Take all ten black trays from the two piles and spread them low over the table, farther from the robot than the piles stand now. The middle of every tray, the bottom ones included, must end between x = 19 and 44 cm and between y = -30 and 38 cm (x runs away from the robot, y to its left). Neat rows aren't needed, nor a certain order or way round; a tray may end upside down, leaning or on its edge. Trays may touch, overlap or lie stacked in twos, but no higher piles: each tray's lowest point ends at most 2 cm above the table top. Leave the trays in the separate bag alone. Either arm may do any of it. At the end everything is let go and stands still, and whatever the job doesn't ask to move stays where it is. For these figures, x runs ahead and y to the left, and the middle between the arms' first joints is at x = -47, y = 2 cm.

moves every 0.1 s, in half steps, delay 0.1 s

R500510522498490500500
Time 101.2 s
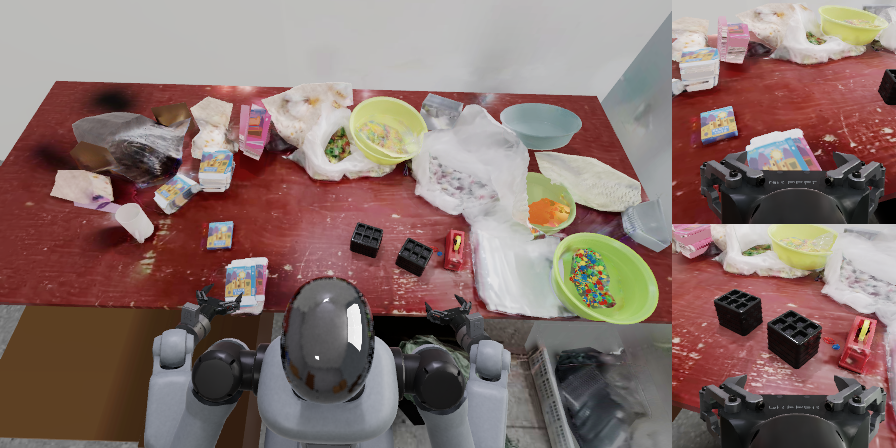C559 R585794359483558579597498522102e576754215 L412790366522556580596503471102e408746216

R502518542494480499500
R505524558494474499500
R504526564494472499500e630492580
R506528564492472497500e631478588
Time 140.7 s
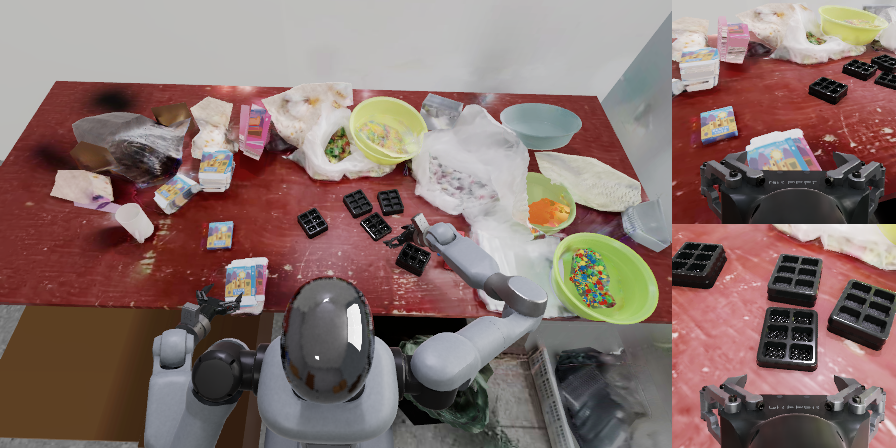C559 R558826435458577547574500567102e621729325 L412790366522556580596503471102e408746216

R550480455495486494500
R550482455497484494500
R550486455497484494500
R550490453497486494500
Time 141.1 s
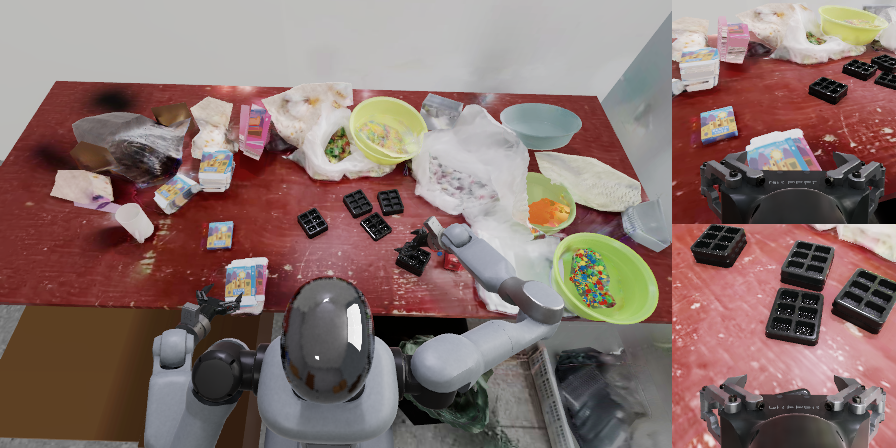C559 R568823425455580540567500575102e626724319 L412790366522556580596503471102e408746216

R548492453497486494500
R548496453495486494500
R532498473498492496500
R528500479500494498500
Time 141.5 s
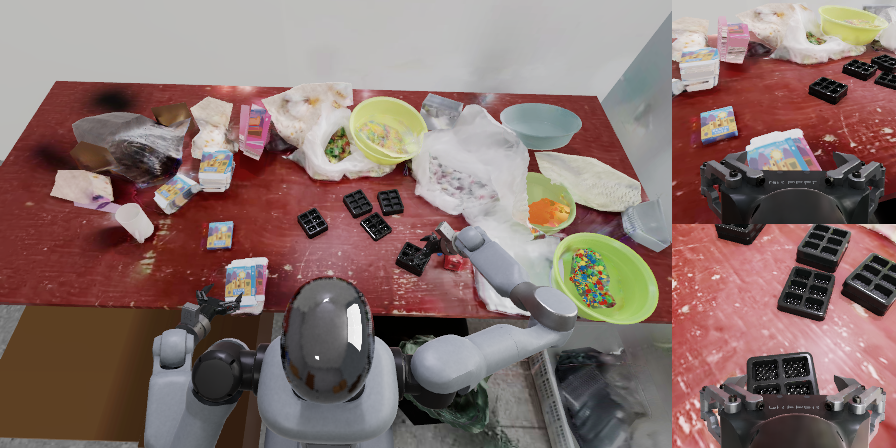C559 R576823417455583534560500580102e629720314 L412790366522556580596503471102e408746216

R526500475500492498500
R532502475498492496500
R522500482498494496500
R519500486500496498500
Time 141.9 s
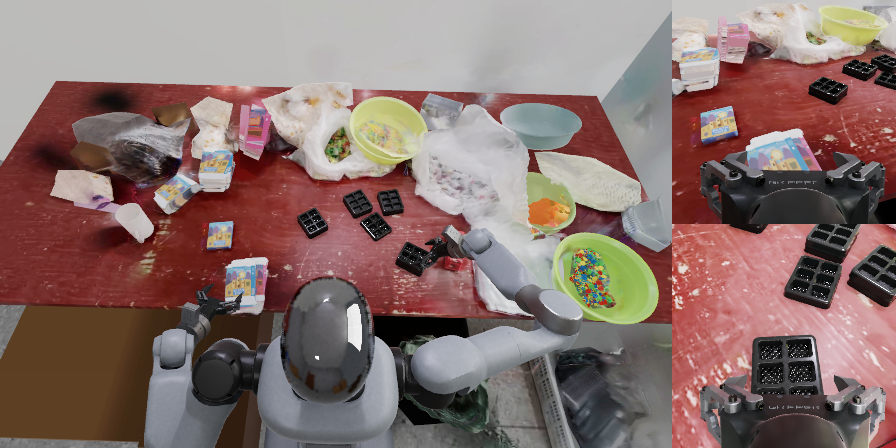C559 R580823413454583531556500583102e631719312 L412790366522556580596503471102e408746216

R517500486500496498500
R515502487
R511500491500496498500
R511500491
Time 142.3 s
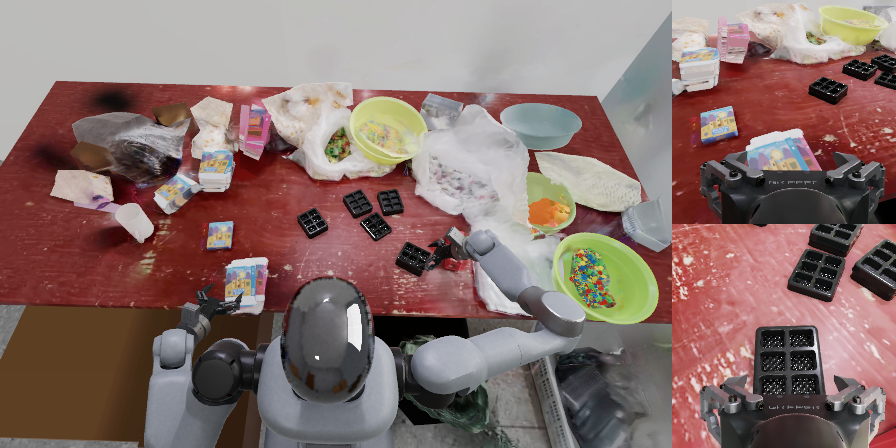C559 R582823410454584529553500585102e631718310 L412790366522556580596503471102e408746216

R511500493
R513500491500498498500
R509502493
R506500497
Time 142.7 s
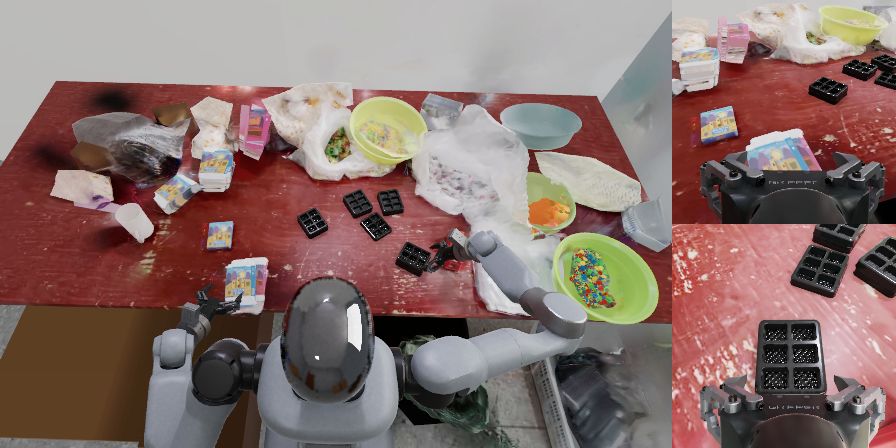C559 R584824408454584528552500585102e632718310 L412790366522556580596503471102e408746216

hold
hold
hold
hold
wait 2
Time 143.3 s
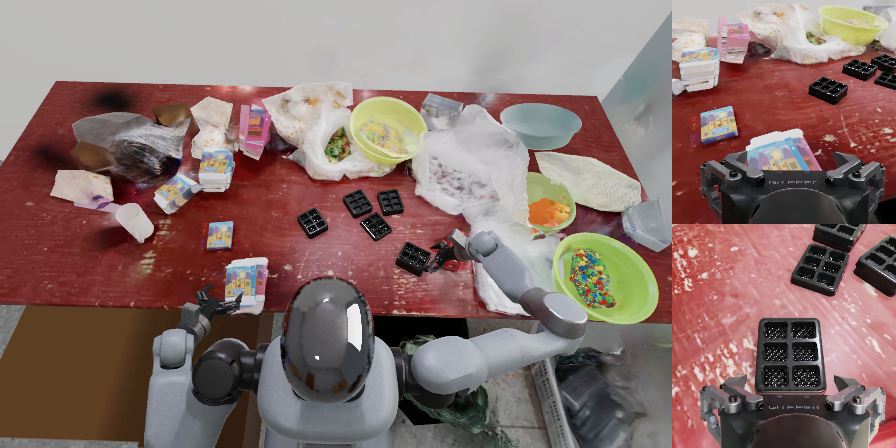C559 R585823408455585528552500585102e631718310 L412790366522556580596503471102e408746216

hold
R491512507
R483524512500498500500
R473538515
R471546515
R475540510
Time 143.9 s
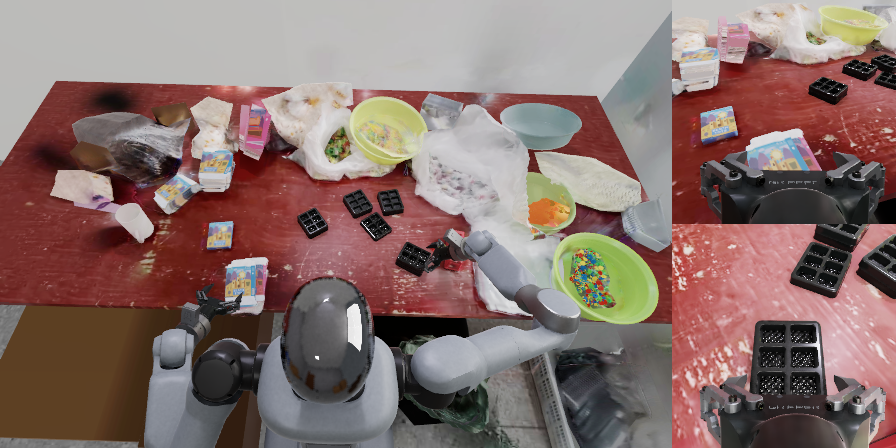C559 R581829412455585528551499586102e630720314 L412790366522556580596503471102e408746216

R481532508
R488520505
R492514503
R496506500498500500480
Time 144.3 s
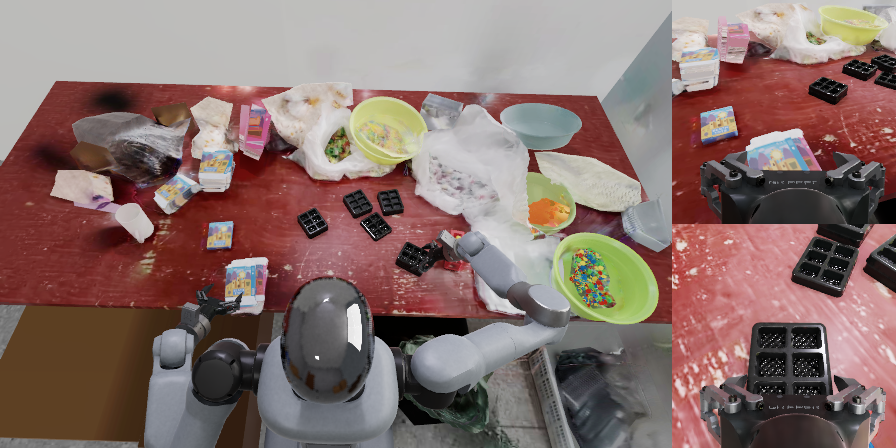C559 R578833413454585528551499586102e628723317 L412790366522556580596503471102e408746216

R496504498498500500480
R496490500500500500485
R498476502500500500490
R497458514500500500490
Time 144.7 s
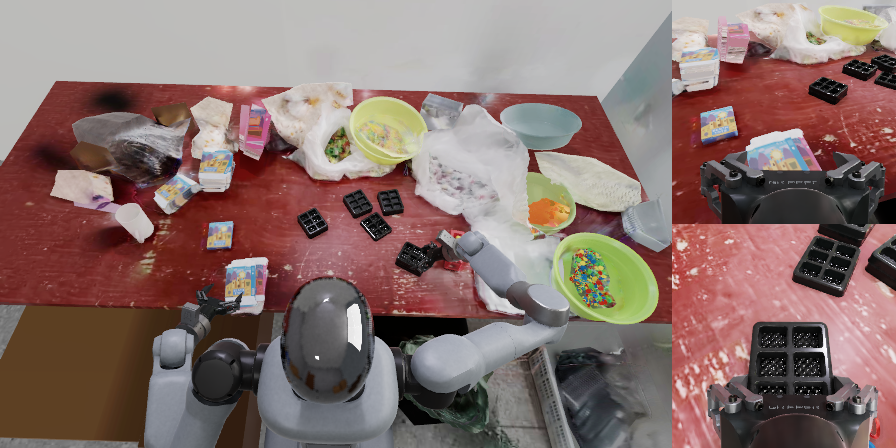C559 R578833413455585527551500586093e628722317 L412790366522556580596503471102e408746216

R496446526500500500490
R496460522e500500498
R497482512e501508494
R496500500
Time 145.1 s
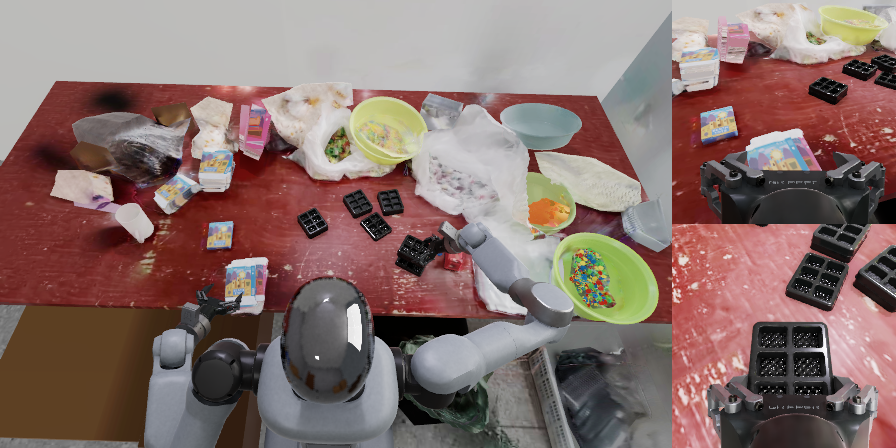C559 R578825416455585527551500586093e628721317 L412790366522556580596503471102e408746216

hold
hold
hold
R498502522500512500490
R496502547500522500490
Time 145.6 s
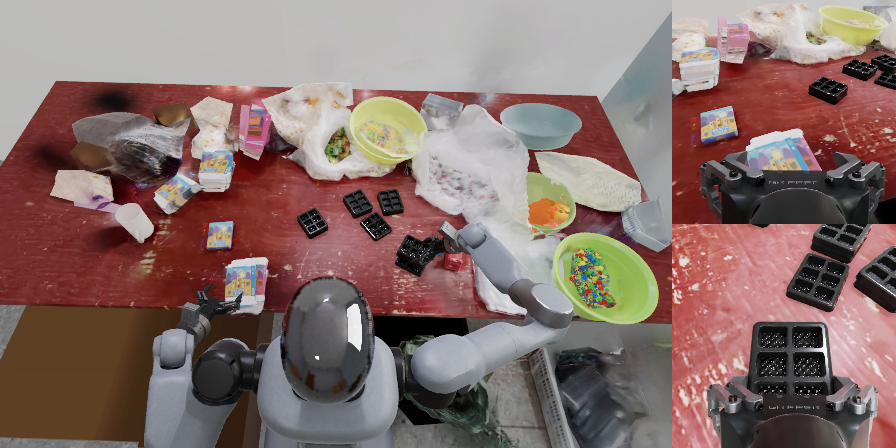C559 R578825417456585528554500584093e627722318 L412790366522556580596503471102e408746216

R490500563502526502490
R492498569502530502490
R494500567500530500490
R492502569500530500490
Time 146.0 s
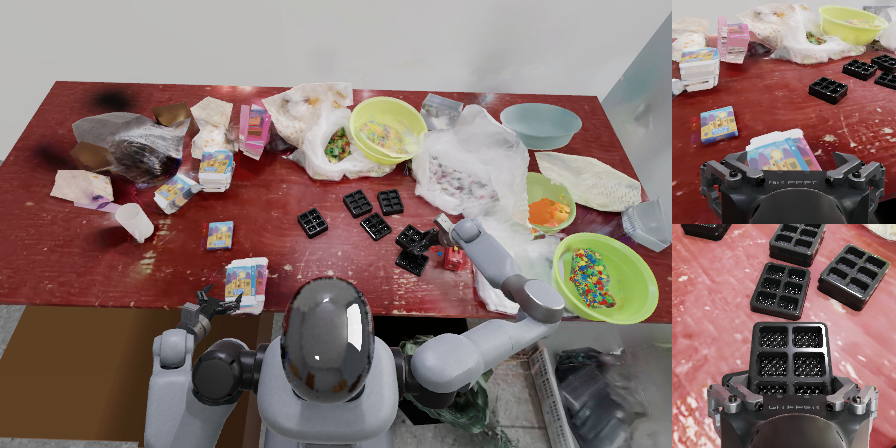C559 R577825430463585537570499571093e624725323 L412790366522556580596503471102e408746216

R490504569500530502490
R492508569500530502490
R494514565500530500490
R493518557500526500490
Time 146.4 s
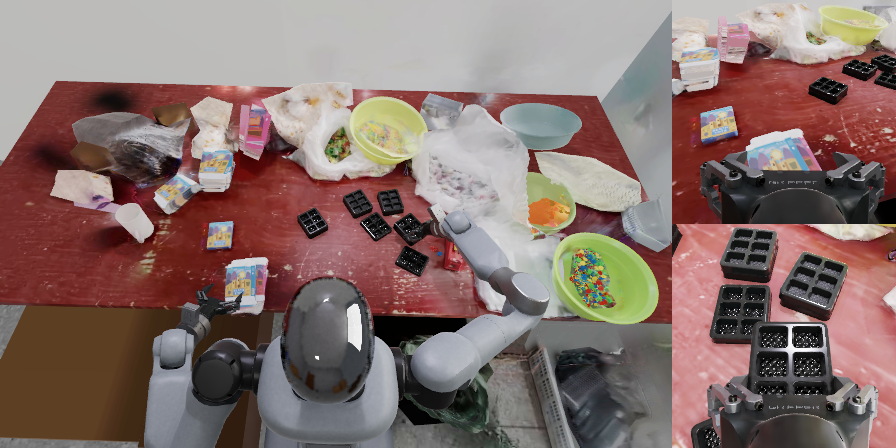C559 R577826443471585544583499556093e619729328 L412790366522556580596503471102e408746216

R493516537500516502490
R498522522500510500490
R502528516500508500490e484500520
R495530511e484496522
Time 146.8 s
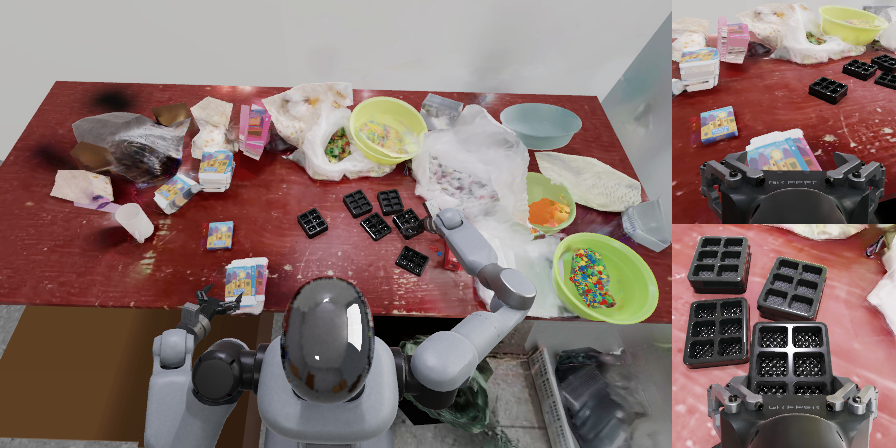C559 R575831450475584548589500546093e614733333 L412790366522556580596503471102e408746216

R503524508500502498490
R503514508
R498512504
R500516500
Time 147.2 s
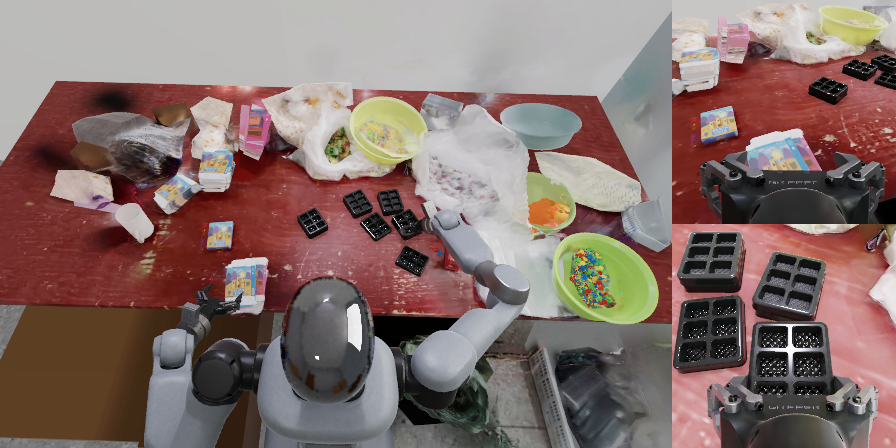C559 R576834452476584548589499545093e612733336 L412790366522556580596503471102e408746216

R500518498
R500516498e495490513
R498516498e495486513
R502508502
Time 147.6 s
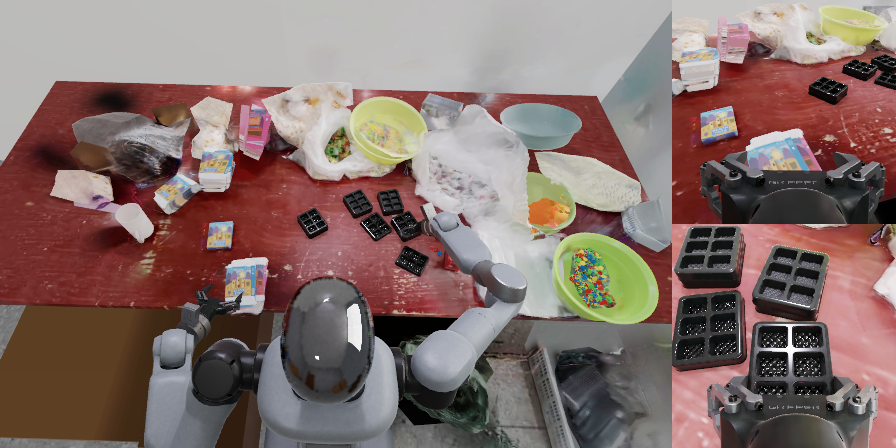C559 R575838451476585548589500545093e611733337 L412790366522556580596503471102e408746216

hold
hold
hold
hold
R500502500500502500514
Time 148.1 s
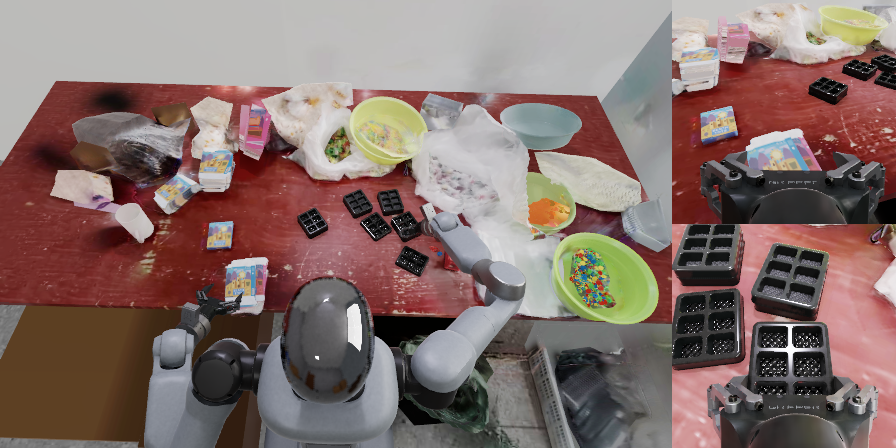C559 R575838451476585548589500545093e611732337 L412790366522556580596503471102e408746216

R500502500500502500510
R505488485500500500508
R508474475
R517458464e541462468
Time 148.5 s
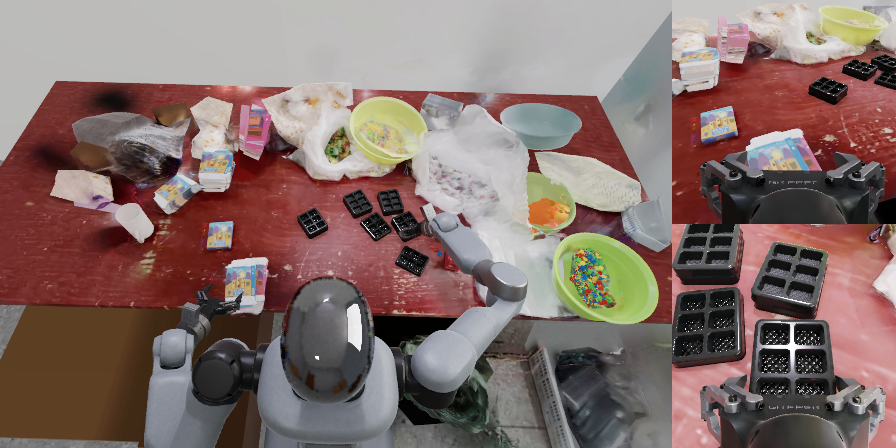C559 R577836449477585548590499545102e614730335 L412790366522556580596503471102e408746216

R517446462e545454464
R517460446496488498500
R512476435494478497500
R510492431491472495500
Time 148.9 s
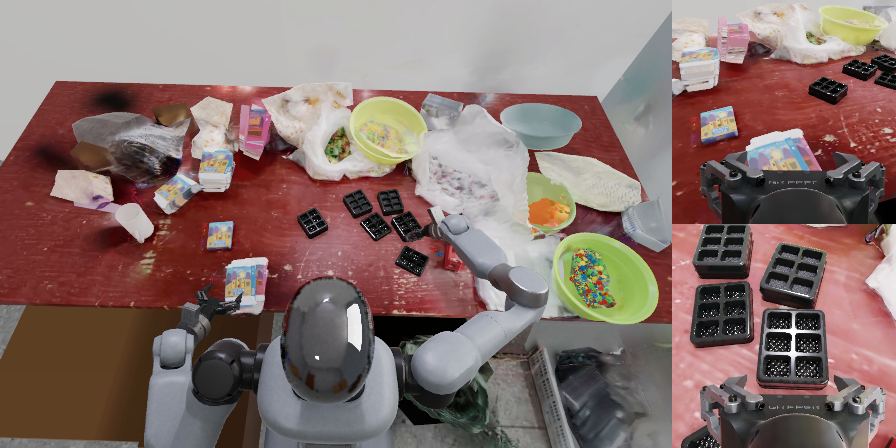C559 R580829439474586544586500551102e621723329 L412790366522556580596503471102e408746216

R505500429489468493500
R504504431491466493500
R504506435491466493500
R506506457493480495500
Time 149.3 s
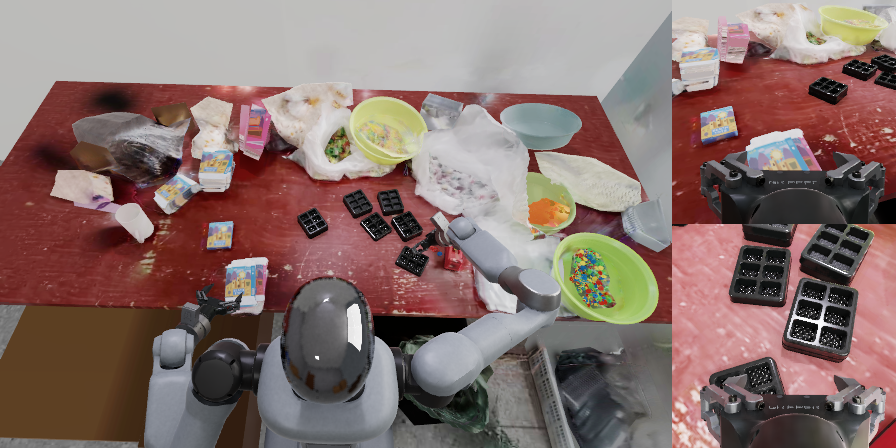C559 R581830426470590533573500568102e624719326 L412790366522556580596503471102e408746216

R503502468495484494500
R500502462495480494500
R500504462496480496500
R501502472498486496500
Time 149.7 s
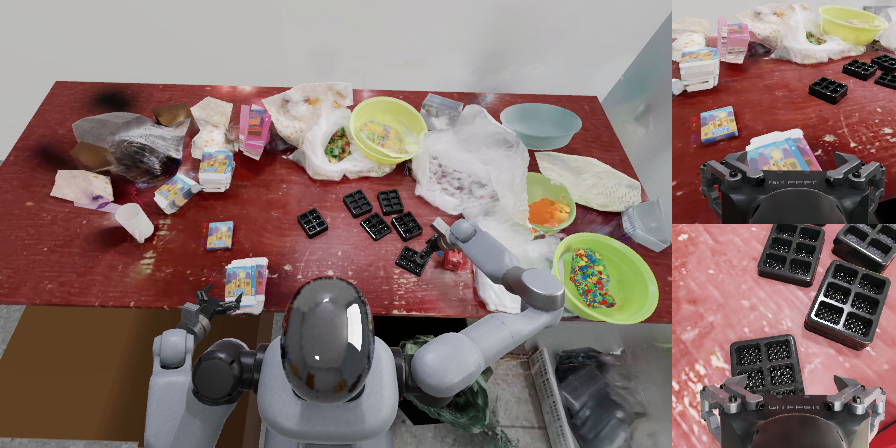C559 R582831418470592525563500578102e625716325 L412790366522556580596503471102e408746216

R502502478498490496500
R500502480498490498500e502484502
R500502482500490498500e500484502
R500500484498492498500
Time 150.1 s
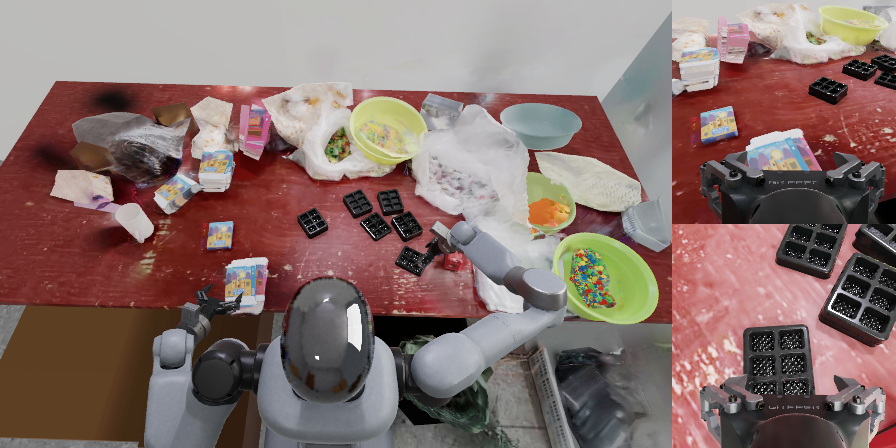C559 R582832413470593521556500583102e625714325 L412790366522556580596503471102e408746216

R499500486498494498500
R501500488500494498500
R501500486500492498500
R501500490500494498500
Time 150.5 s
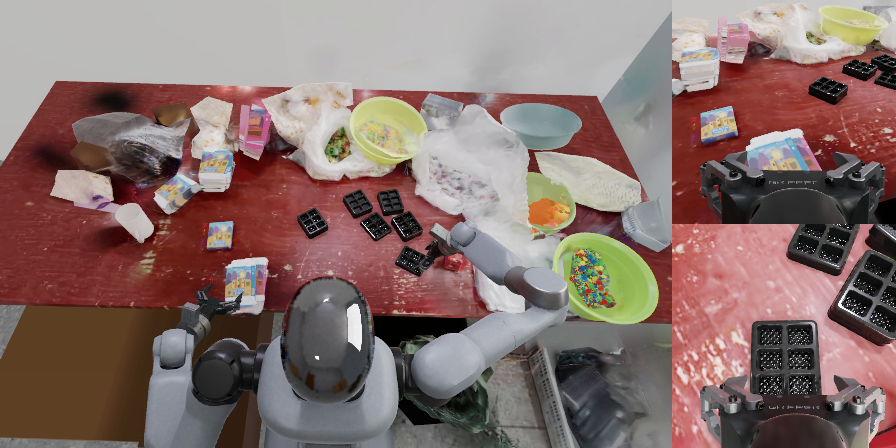C559 R582832410470594518552500585102e625713325 L412790366522556580596503471102e408746216

R500498496
hold
hold
hold
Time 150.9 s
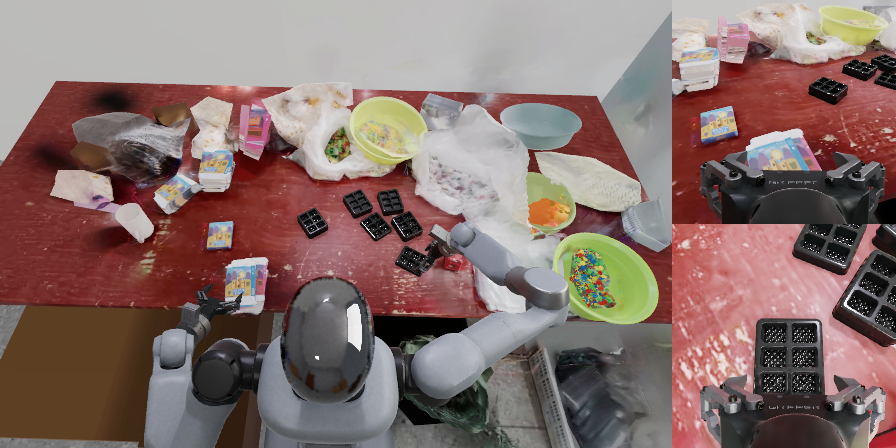C559 R582832410471594518551499586102e625713325 L412790366522556580596503471102e408746216

hold
R496508502
R489516507
R481526508
R479528508
R483522508
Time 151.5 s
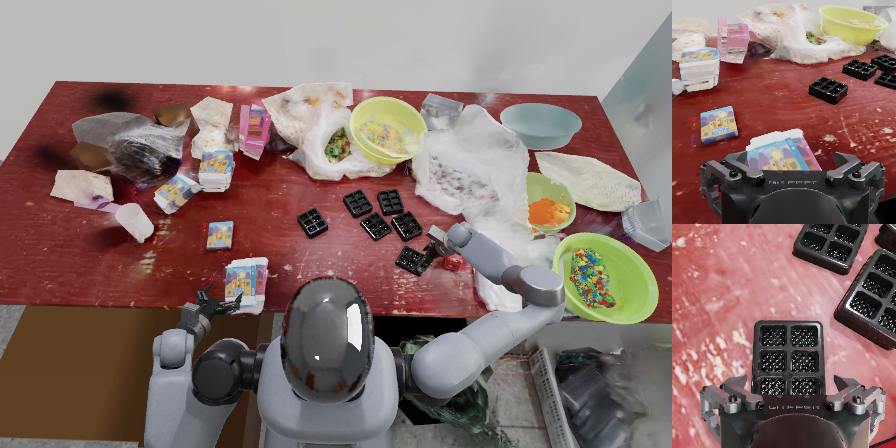C559 R580835411471594518551499586102e624714327 L412790366522556580596503471102e408746216

R487516507
R491508507
R492506503
R494502503500498502481
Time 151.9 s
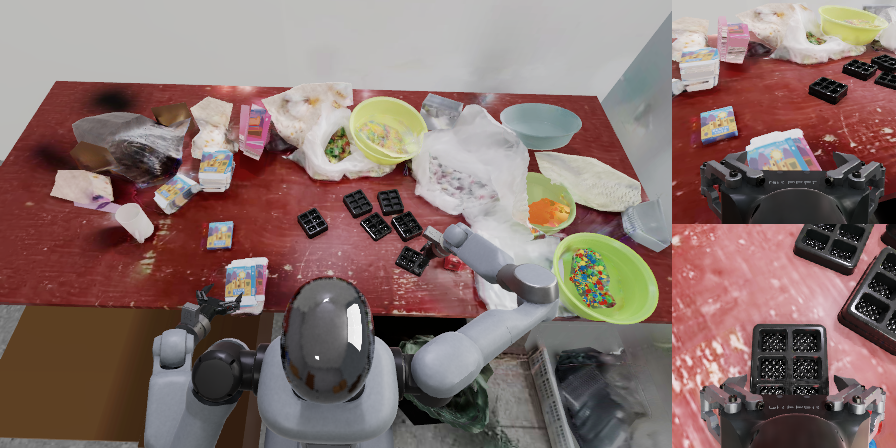C559 R579838412471594518551499586102e623716329 L412790366522556580596503471102e408746216

R496500500498498502481
R498488502498500500485
R496476502500500500491
R485458507502500500491
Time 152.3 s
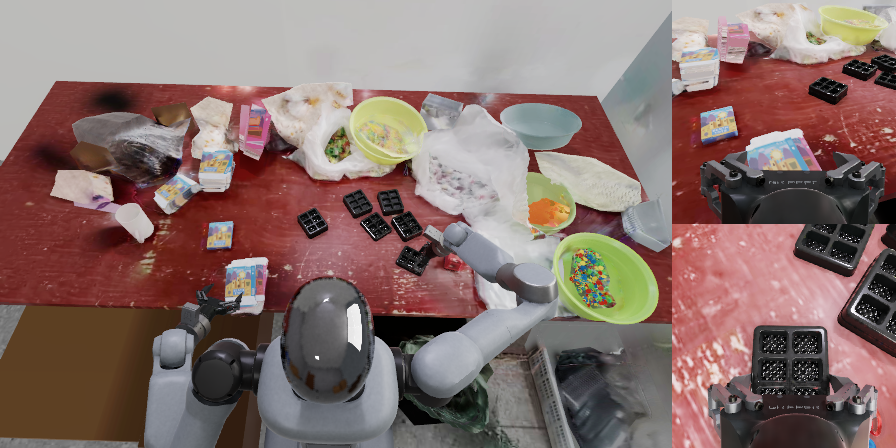C559 R578837412471594517551500586092e622715329 L412790366522556580596503471102e408746216

R479446512500500500491
R479460512
R491482509
hold
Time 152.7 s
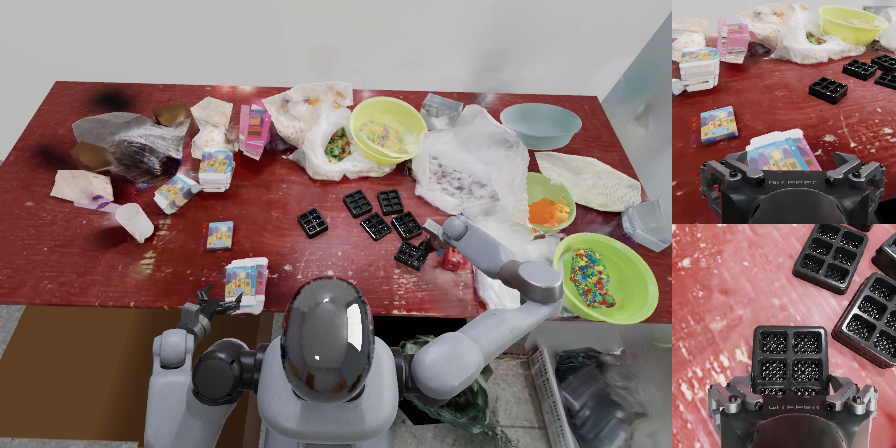C559 R576830414471594518551500586092e623712329 L412790366522556580596503471102e408746216

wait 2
R479492510500506502490
R460486522500510502490
R441480530502512502490
R439478530502512502490
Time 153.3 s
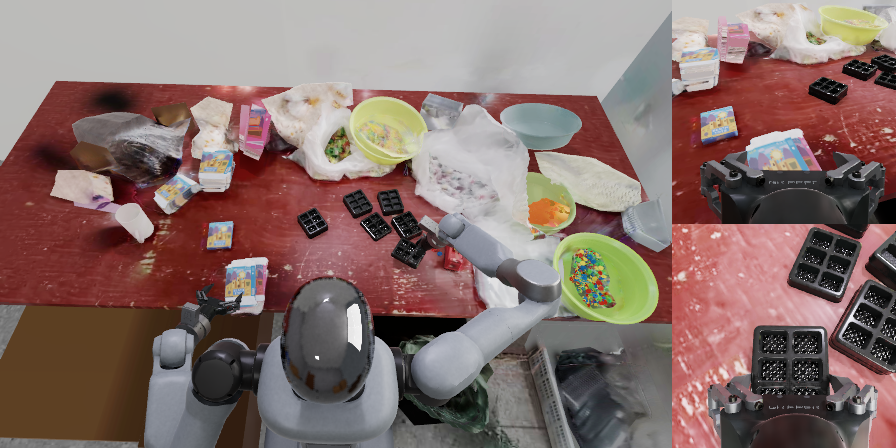C559 R572828417472594519555500583092e622713330 L412790366522556580596503471102e408746216

R436480528500512502490
R437482532500514502490
R435486532500514502490e473494535
R437488530502514502490e471490537
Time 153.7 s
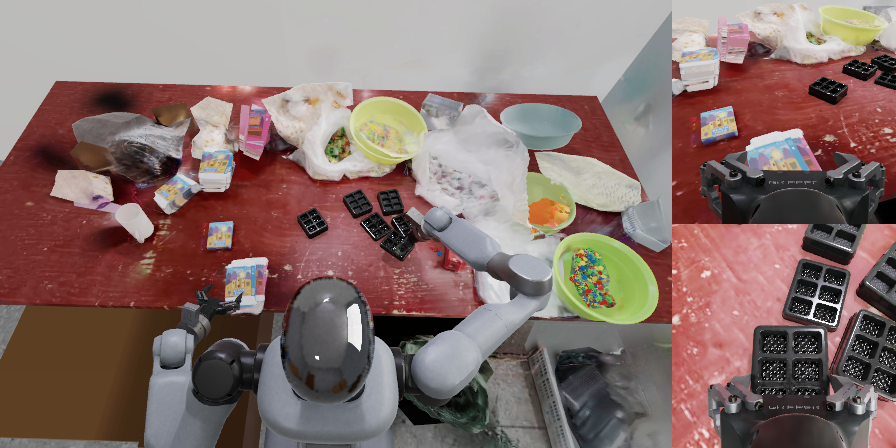C559 R558824424473593523565500576092e617713336 L412790366522556580596503471102e408746216

R441490532502512500490
R441492532500514502490
R441494534500514502490
R445496535502514500490e454476547
